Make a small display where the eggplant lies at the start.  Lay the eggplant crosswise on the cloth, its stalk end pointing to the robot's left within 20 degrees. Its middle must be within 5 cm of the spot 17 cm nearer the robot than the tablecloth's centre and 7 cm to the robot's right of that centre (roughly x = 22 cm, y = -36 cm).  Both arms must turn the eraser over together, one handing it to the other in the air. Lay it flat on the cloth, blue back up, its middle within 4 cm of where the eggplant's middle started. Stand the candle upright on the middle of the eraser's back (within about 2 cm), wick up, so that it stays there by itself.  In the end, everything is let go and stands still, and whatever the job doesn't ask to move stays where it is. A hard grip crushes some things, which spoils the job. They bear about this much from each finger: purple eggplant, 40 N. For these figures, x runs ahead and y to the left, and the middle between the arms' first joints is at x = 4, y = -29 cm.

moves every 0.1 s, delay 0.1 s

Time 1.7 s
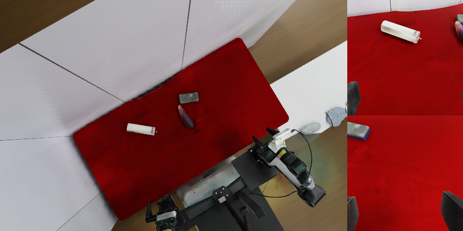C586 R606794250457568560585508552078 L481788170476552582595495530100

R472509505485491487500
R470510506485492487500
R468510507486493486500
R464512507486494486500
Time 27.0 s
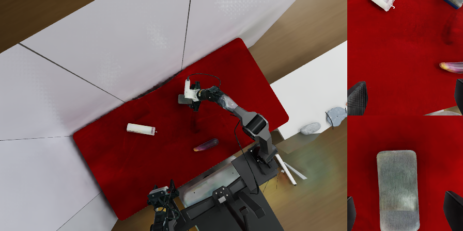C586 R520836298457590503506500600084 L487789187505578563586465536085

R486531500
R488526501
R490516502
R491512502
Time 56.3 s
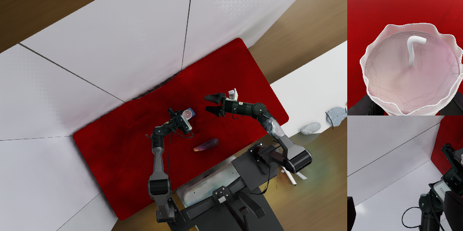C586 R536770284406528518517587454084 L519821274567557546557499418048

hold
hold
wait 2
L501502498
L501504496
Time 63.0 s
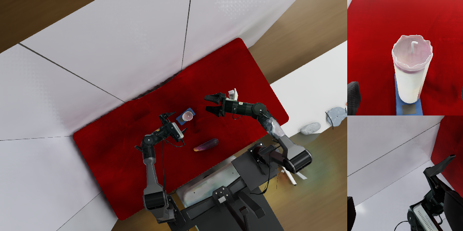C586 R536770284406528518517587454084 L508808265568556547557500418099

hold
hold
hold
hold
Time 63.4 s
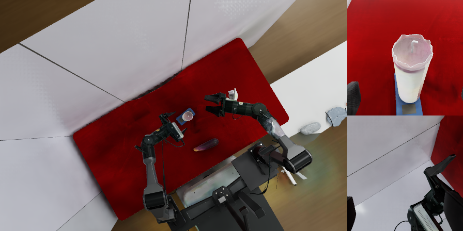C586 R536770284406528518517587454084 L508808265568556547557500418099

hold
hold
hold
hold
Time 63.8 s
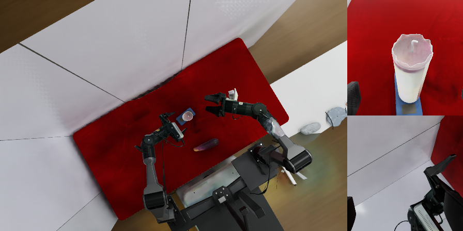C586 R536770284406528518517587454084 L508808265568556547557500418099

hold
hold
hold
hold
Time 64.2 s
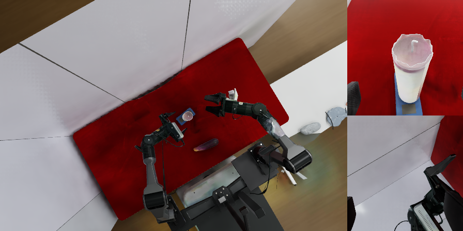C586 R536770284406528518517587454084 L508808265568556547557500418099

done
